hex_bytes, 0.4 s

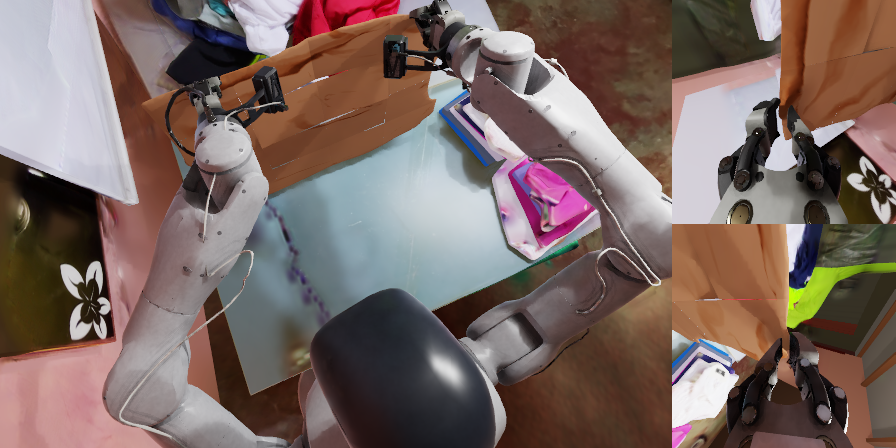R 159 649 555, -37 46 81, -11 -88 46, 9. L -231 638 390, -36 46 81, 13 89 -45, 9. Camera 1175, 0 97 23, 100 0 0

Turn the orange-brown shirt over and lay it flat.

8168107F870B81D7FCF997FC7FA7FD8EE7E7803FBC
